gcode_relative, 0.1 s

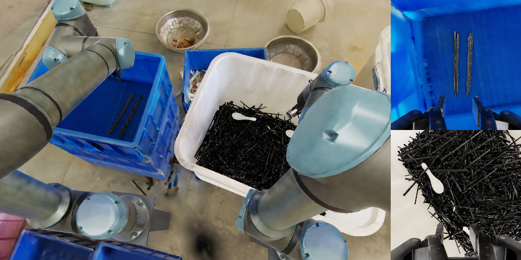R 458 -288 623, 12 5 -99, -66 75 -4, 40. L 488 418 729, 0 0 -100, 24 97 0, 41. Camera 17 -13 1463, 36 11 -93, 13 -99 -7

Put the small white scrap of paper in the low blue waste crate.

T1 G91 G1 X6.7 Y4.2 Z-28.2 A-0.6 B1.4 C3.2 S32.3
T2 G91 G1 X-0.1 Y0.0 Z-2.2 A0.0 B0.0 C0.0 S39.8
